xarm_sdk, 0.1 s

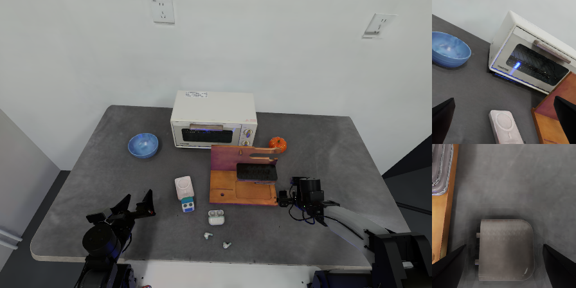R 319 -277 23, 57 0 -82, 1 -100 0, 67. L 227 276 186, 98 -14 -16, -4 -87 50, 88. Camera -70 46 812, 64 -1 -77, 2 -100 3
right.set_servo_cartesian([319.0, -277.5, 23.1, 179.7, -35.0, 0.9])
right.set_gripper_position(644)
left.set_servo_cartesian([227.5, 275.5, 186.4, 108.2, -58.6, 66.0])
left.set_gripper_position(850)

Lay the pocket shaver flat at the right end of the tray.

right.set_servo_cartesian([319.6, -278.2, 22.9, 179.6, -35.2, 0.9])
right.set_gripper_position(255)
left.set_servo_cartesian([227.5, 275.5, 186.5, 108.1, -58.6, 66.0])
